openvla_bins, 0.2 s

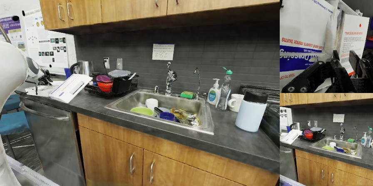R -704 -81 932, -4 43 90, -3 -90 43, 26. Camera 280, 2 -96 -29

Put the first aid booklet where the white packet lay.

130 133 138 128 128 128 75
